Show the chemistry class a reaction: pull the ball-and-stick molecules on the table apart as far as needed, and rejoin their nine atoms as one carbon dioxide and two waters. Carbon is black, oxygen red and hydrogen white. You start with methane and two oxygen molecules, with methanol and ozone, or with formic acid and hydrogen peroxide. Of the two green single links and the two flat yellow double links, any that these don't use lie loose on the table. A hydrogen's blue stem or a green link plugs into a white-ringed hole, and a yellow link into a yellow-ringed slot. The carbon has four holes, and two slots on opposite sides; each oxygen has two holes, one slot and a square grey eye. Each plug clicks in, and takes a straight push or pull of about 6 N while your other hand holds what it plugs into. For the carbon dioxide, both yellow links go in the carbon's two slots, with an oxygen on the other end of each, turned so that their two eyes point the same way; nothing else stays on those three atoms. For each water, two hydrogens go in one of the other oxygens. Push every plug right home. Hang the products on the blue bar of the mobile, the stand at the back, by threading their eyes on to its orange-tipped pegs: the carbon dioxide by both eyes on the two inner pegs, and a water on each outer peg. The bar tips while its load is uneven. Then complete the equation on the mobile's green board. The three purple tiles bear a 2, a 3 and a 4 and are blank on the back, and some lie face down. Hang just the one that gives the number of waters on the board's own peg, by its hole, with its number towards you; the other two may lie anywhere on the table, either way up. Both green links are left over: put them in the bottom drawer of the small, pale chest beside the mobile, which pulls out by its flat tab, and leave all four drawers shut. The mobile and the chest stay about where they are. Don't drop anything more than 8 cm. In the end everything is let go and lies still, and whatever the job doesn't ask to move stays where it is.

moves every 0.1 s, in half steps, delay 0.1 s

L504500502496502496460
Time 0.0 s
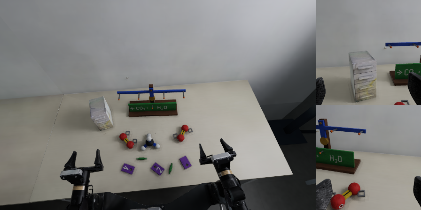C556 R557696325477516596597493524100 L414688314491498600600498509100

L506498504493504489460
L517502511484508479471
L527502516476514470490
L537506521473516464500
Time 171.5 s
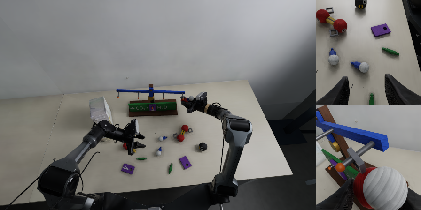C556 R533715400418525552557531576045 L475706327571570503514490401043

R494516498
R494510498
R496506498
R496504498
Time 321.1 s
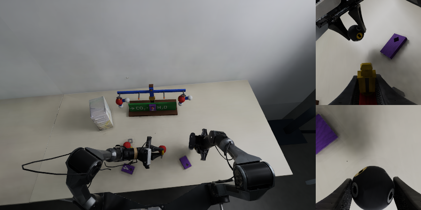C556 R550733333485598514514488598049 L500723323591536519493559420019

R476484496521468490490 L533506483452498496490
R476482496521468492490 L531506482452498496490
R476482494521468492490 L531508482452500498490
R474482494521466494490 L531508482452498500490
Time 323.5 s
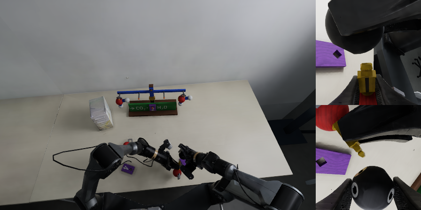C556 R527723321468585542433448553049 L520731303582549470520428434019

R498492504 L516492505487498507490
R498494504 L513490509494498504490
R498496504 L510492507
R498498502 L508494505
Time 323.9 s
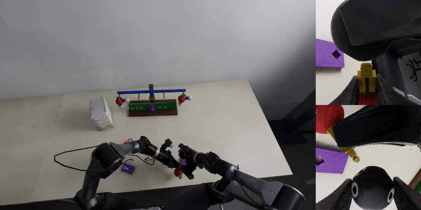C556 R526722322467584543433447552049 L522731303581550469523425438019

L506496502
L506496500
L506496500
L506496502
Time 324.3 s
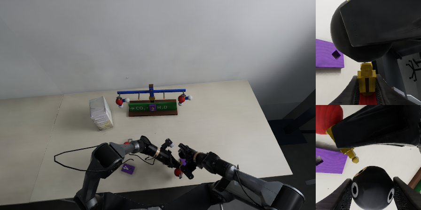C556 R526722322467584543433447552049 L522730303580550469523424439019

L506498502
L504498502
hold
hold
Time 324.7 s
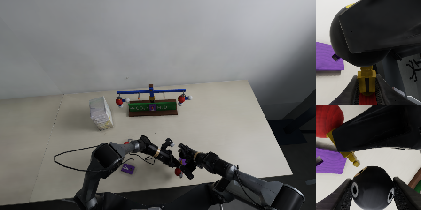C556 R526722322467584543433447552049 L522730304581550469523425438019

hold
L504500502496500502490
L506496504492500501490
L504496504494500502490
L502496502
hold
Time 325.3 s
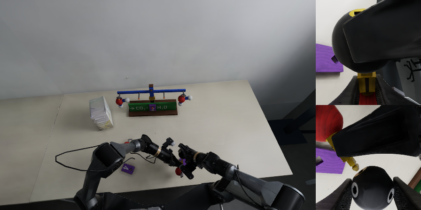C556 R526722322467584543433447552049 L523730304580550468524423441019

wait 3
L498498500500498498490
L496498502502498498490
L496498502
L498498504
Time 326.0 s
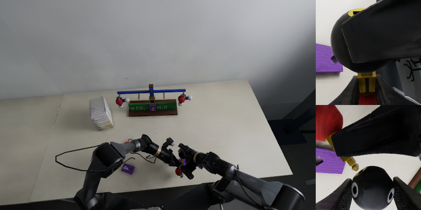C556 R526722322467584543433447552049 L523730304580550467523423440019

L500496504
L498496504
L498496504
L498496504
L500496504
L500496504
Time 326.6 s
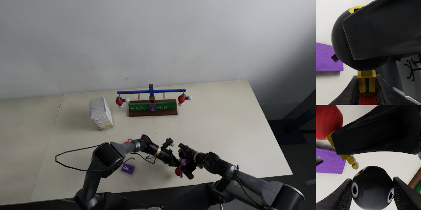C556 R526722322467584543433447552049 L523730304580550467523423440019

L500496502
hold
hold
hold
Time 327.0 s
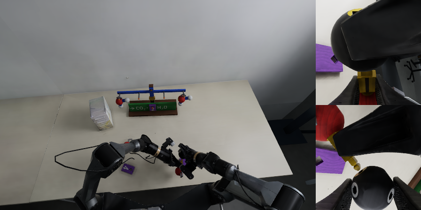C556 R526722322467584543433447552049 L523729304581549468523423440019

hold
L500500504500498502490
L502500504498498504490
L502498506
L501498508
L503496510
L503496510
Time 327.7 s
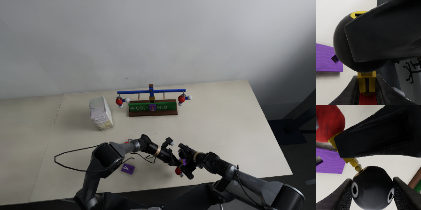C556 R526722322467584543433447552049 L523729305581550468525423442019

L504496506
L502498504
L502500504
L502498504
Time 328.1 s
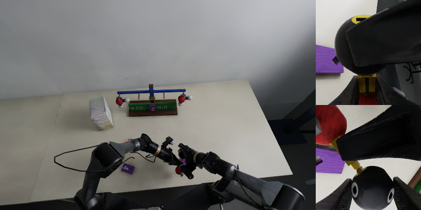C556 R526722322467584543433447552049 L523728306581550468525423442019

L502498504
L502498504
hold
hold
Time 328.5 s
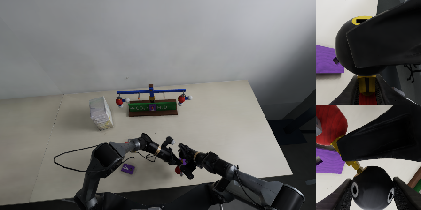C556 R526722322467584543433447552049 L523728306580550468525423441019

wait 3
L502498504502500498490
L501494508
L503492510
R507512490494500496490 L506480527502496496490
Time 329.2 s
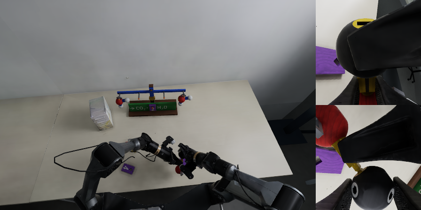C556 R526722322467584543433447552049 L523728307581550469525423441019

R513522481491500491490 L507474535504492494490
R523534468483500487490 L512458557507486490490
R534548452477500480490 L514444575509478487490
R531546456479498482490 L513448567507480488490
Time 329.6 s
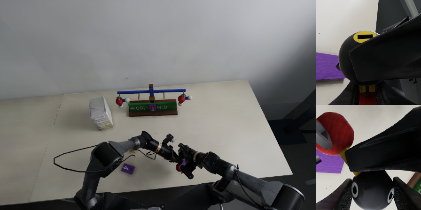C556 R526722322467584543433447552049 L524727309580551469525424440019

R540554443474498478490 L514436585509474485490
R550566430468498473490 L516420606513468481490
R547564431468498475490 L514424603513468481490
R545562433470498476490 L514424599512468481490
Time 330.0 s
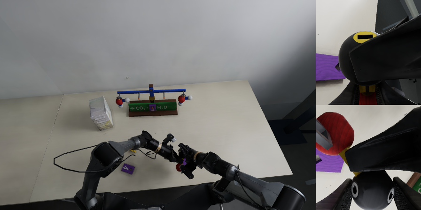C556 R526721322467584544433447552049 L524726309580551469524424439019

R530542454479498482490 L510442577509476485490
R520528469485498487490 L508456557505482488490
R514522477487498489490 L505466544503486492490
R509514485490498493490 L503474536500490494490
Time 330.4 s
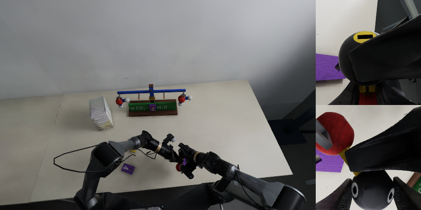C556 R526721322467584544433447552049 L524726309580550469524424439019

R505510492494498496490 L504482530500492496490
R503510492494500496490 L502486526502492496490
R503510492494500498490 L503490518500494498490
R503510490496500498490 L501496512
